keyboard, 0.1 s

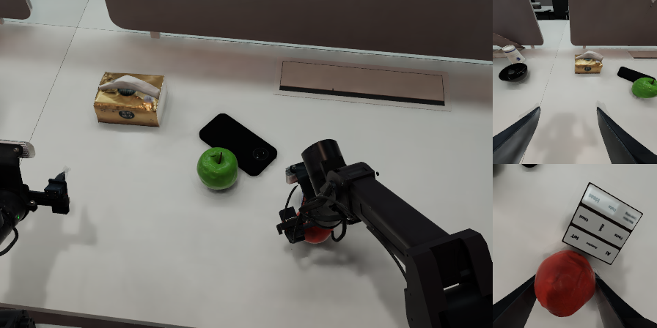R 127 918 461, -9 97 23, 94 1 33, 72. L -358 793 492, 10 48 87, 99 0 -11, 88. Camera 960, 0 84 54, 100 0 0

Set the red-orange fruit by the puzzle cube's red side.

R> r1 x41
